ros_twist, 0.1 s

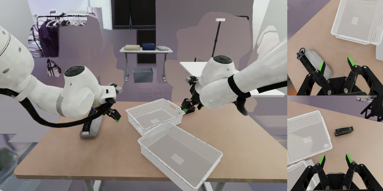R 526 -218 117, 43 6 -90, 22 -97 4, 80. L 477 215 103, 45 -20 -87, -55 -83 -9, 88. Camera -155 61 545, 89 -2 -45, -2 -100 1

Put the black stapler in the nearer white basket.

right_twist: {linear: {x: 0.077, y: -0.023, z: -0.005}, angular: {x: 0.13, y: 0.24, z: -0.69}}
right_gripper: {position: 0.076}
left_twist: {linear: {x: 0.000, y: 0.000, z: 0.000}, angular: {x: 0.00, y: 0.00, z: 0.00}}
left_gripper: {position: 0.088}
